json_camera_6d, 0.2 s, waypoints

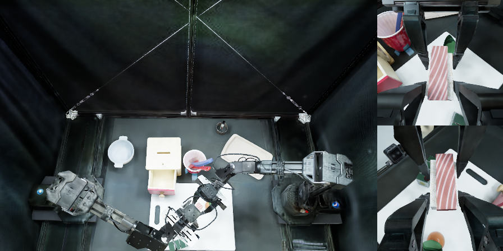R 35 320 1033, -61 76 24, -69 -65 31, 36. L 7 342 1017, 43 -9 90, 71 64 -27, 36. Camera 1235, 2 -43 -90
{"right": {"position": [0.035, 0.320, 1.033], "rotation": [-0.390, -0.022, -0.921, -0.693, -0.652, 0.309], "gripper": 0.036}, "left": {"position": [0.007, 0.342, 1.017], "rotation": [0.554, -0.760, -0.340, 0.714, 0.644, -0.274], "gripper": 0.036}}

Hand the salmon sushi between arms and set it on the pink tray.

{"right": {"position": [0.033, 0.319, 1.030], "rotation": [-0.382, -0.025, -0.924, -0.692, -0.655, 0.304], "gripper": 0.022}, "left": {"position": [0.007, 0.343, 1.017], "rotation": [0.554, -0.760, -0.340, 0.714, 0.644, -0.275], "gripper": 0.025}}
